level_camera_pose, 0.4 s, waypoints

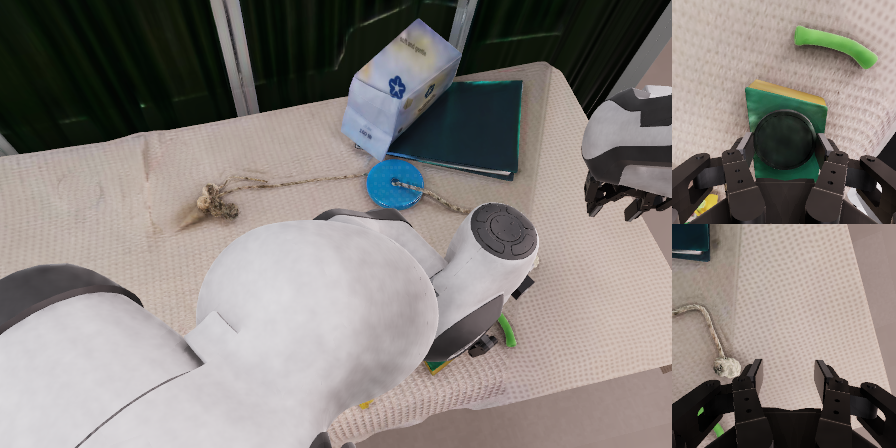R 421 720 400, 0 100 0, 99 0 -15, 46. L 168 809 241, 0 100 -1, 62 -1 -78, 54. Camera 851, 0 89 46, 100 0 0
R605680350500600500599500485046 L542702310500600499562499422054

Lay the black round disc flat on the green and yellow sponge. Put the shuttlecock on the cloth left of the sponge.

L542701310500600501562501422074
